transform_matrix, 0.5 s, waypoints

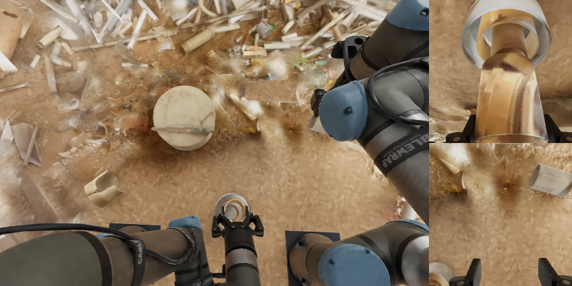R 381 -275 350, 0 0 -100, 4 -100 0, 61. L 134 -36 172, 69 5 -72, -6 100 2, 66. Camera 82 7 906, 34 4 -94, 4 -100 -2
right matrix: 0.999 0.036 -0.001 0.381 0.036 -0.999 0.002 -0.275 -0.001 -0.003 -1.000 0.350; gripper: 0.061
left matrix: -0.724 -0.060 0.687 0.134 -0.033 0.998 0.052 -0.036 -0.689 0.015 -0.724 0.172; gripper: 0.066

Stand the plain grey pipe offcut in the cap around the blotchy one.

right matrix: 0.999 0.036 -0.001 0.381 0.036 -0.999 0.003 -0.275 -0.001 -0.003 -1.000 0.350
left matrix: -0.729 -0.062 0.681 0.134 -0.039 0.998 0.048 -0.033 -0.683 0.009 -0.730 0.125; gripper: 0.026
